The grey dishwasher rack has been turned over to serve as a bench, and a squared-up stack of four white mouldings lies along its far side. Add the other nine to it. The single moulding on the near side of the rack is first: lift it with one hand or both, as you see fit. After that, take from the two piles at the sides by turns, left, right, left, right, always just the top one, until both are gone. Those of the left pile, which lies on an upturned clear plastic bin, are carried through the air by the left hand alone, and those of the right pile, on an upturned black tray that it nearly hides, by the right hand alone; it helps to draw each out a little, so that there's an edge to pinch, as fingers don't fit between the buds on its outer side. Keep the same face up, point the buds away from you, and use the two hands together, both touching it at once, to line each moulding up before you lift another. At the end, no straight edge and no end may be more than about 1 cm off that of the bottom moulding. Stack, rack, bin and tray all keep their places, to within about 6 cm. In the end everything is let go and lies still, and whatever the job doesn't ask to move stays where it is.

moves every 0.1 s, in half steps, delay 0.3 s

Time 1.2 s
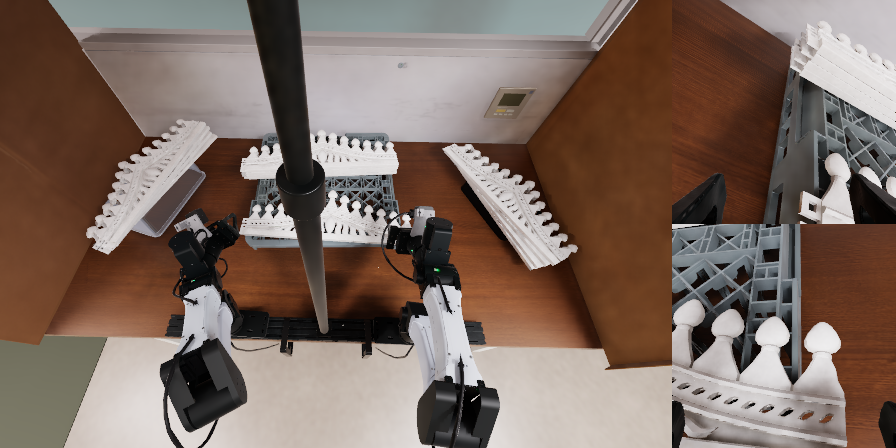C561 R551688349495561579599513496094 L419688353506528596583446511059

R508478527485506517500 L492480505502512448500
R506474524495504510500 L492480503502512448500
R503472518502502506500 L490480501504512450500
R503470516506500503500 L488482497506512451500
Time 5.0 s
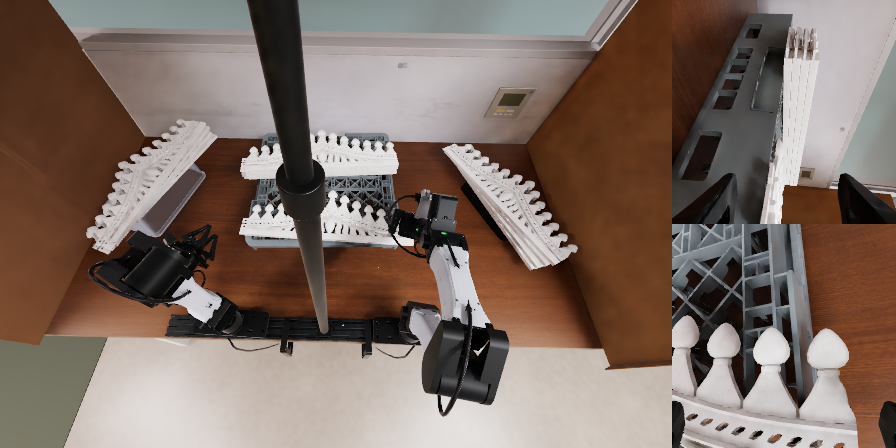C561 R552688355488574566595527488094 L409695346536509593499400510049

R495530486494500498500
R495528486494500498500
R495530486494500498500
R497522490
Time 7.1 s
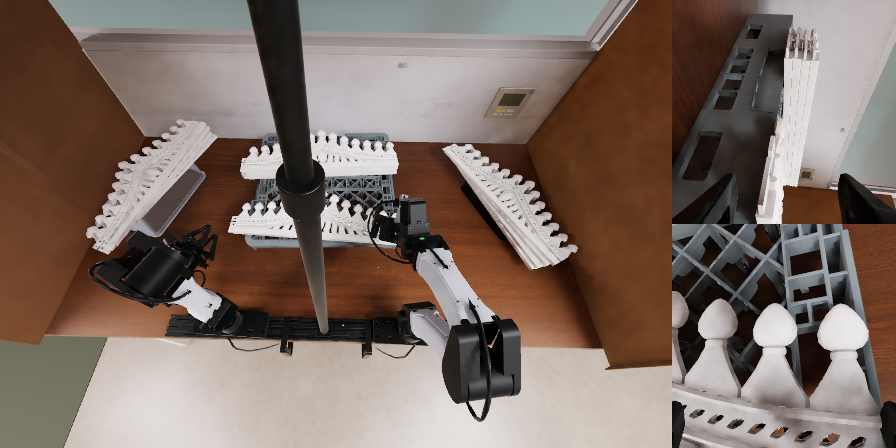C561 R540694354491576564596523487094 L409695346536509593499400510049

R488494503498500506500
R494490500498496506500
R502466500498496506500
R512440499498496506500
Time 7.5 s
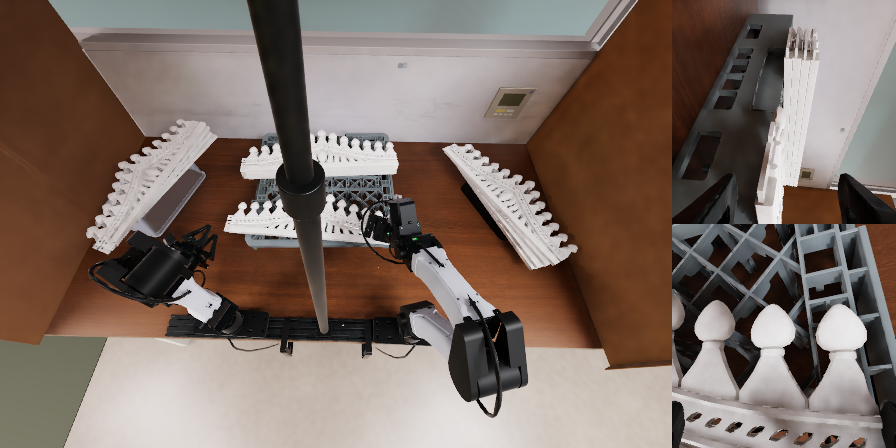C561 R537694355493576565596522484094 L409695346536509593499400510049

R511414509510492497494
R507400517521486486494
R507416513524480472491
R509432509525478462493
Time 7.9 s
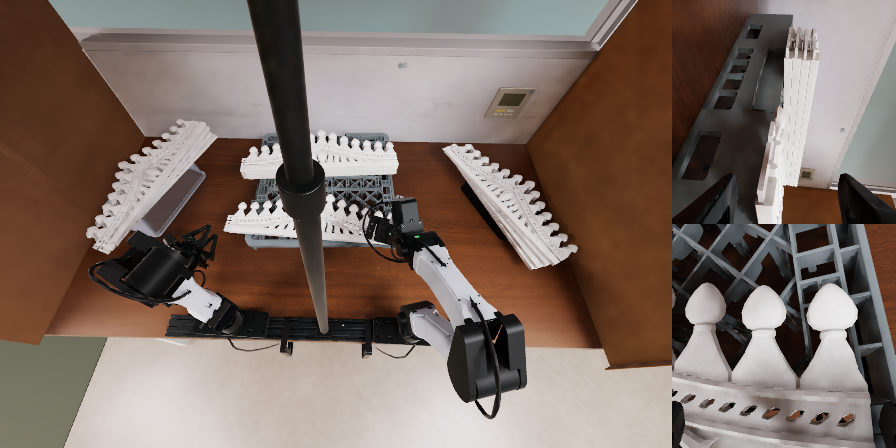C561 R538693352493580560596522483093 L409695346536509593499400510049

R511440509526478454490
R515442507528480452493
R517442507528482450490
R519444507528482450493
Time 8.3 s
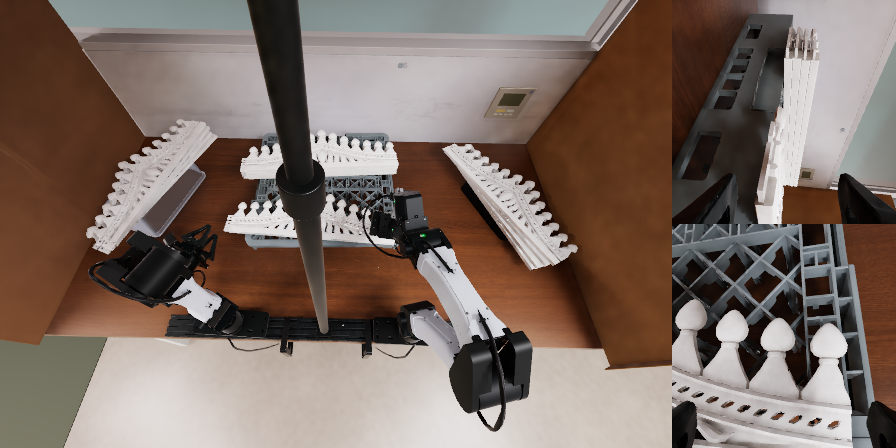C561 R538684353495574567599512493080 L409695346536509593499400510049

R521448506528482448490
R520452504526482448493
R520460498524482446490
R520468496522482444493
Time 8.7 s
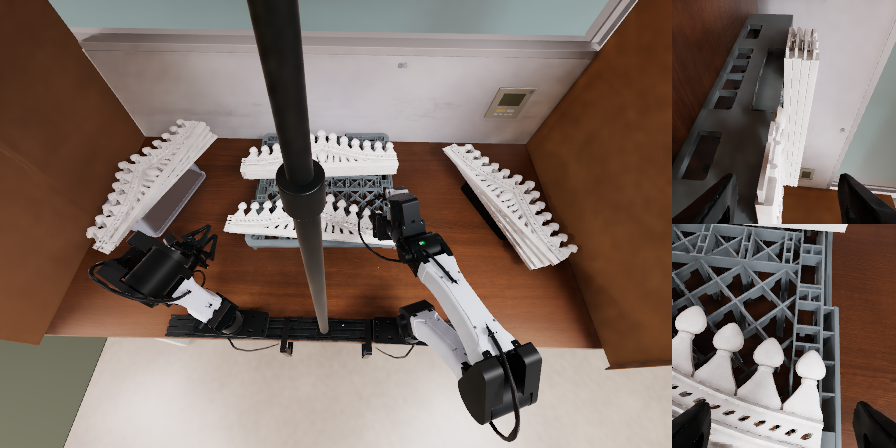C561 R539677354504564577599487505065 L409695346536509593499400510049

R520470496520482444491
R520468496520484444493
R518468497520482444490
R518468497520482444493
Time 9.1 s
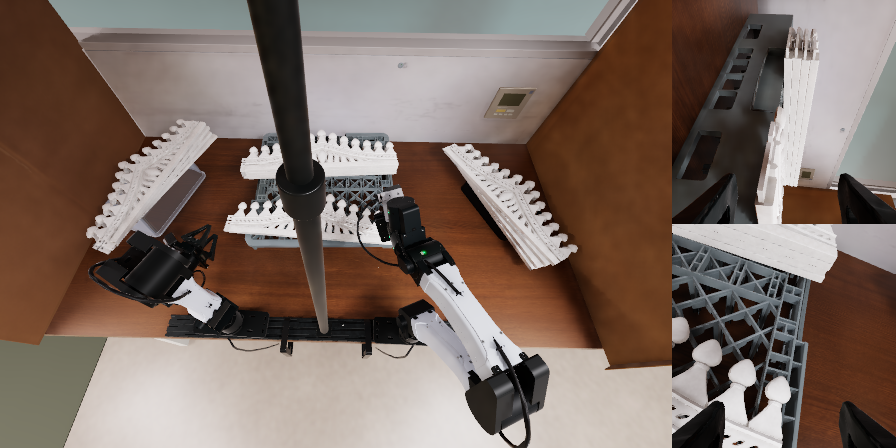C561 R540672354509553585594466511054 L409695346536509593499400510049

R516470495520482444490
R514472495518482444493
R513472493517482442491
R512472495517482442493
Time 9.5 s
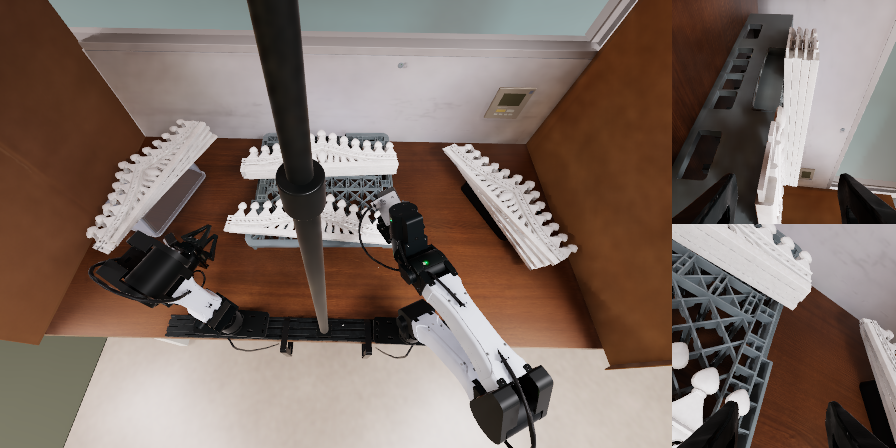C561 R542667353512539591582444514041 L409695346536509593499401510049

R512472495517482442490
R512474495518482444493
R510474495518482444490
R508474495516480445493
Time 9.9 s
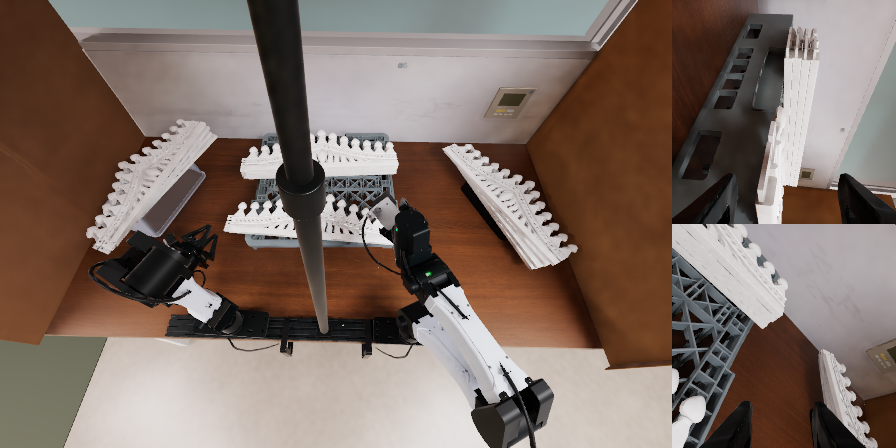C561 R543662353510525596564424513028 L409695346536509593499401510049

R504476498516480445491
R502474498518478444494
R500476496516476445493
R496476496515476443500
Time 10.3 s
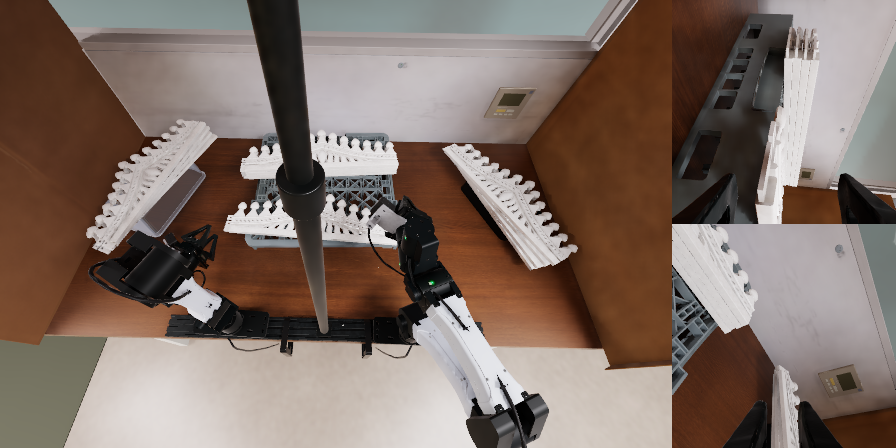C561 R545657352508512599543410507015 L409695346536509593499401510049

R492476497516476449494
R490476495516476453500
R490490497509480465500
R486494497504484478500
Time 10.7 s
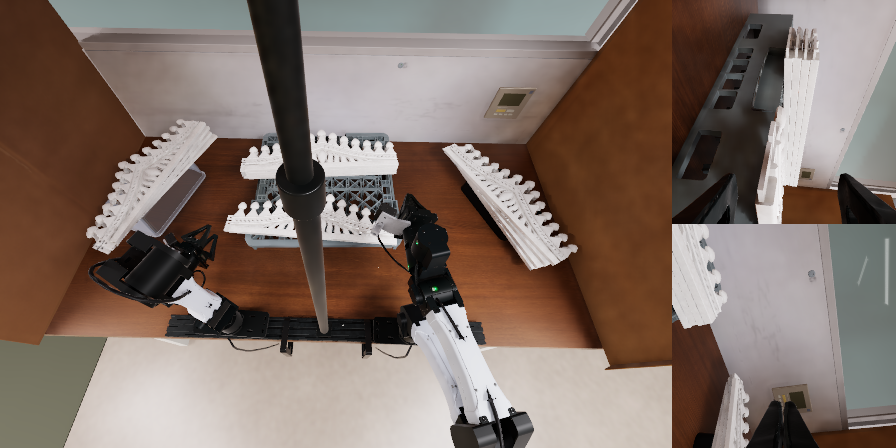C561 R548652352502500600520402499002 L409695346536509593499401510049

R486498497501490486500
R492498499501494492500
R496498498502496494500
hold
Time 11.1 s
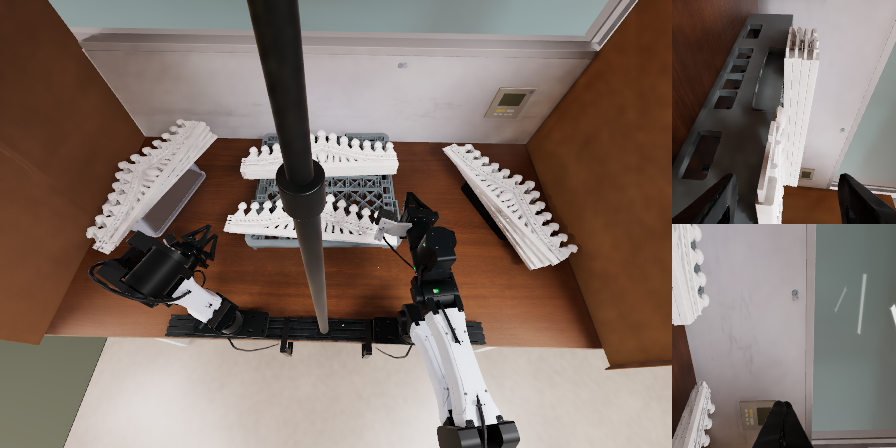C561 R547651352494495600505400495000 L409695346536509593499401510049

hold
hold
hold
hold
